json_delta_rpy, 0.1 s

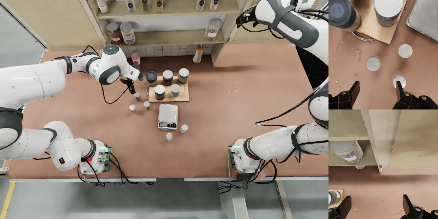R 627 -434 475, 36 1 -93, 3 -100 0, 84. L 378 239 231, 2 -5 -100, -94 -35 0, 65. Camera -92 24 1048, 36 1 -93, -1 -100 -1

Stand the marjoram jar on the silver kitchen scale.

{"left": {"position": {"x": -13.7, "y": 5.0, "z": -19.9}, "rotation": {"roll": 0.5, "pitch": 0.0, "yaw": 0.1}}}
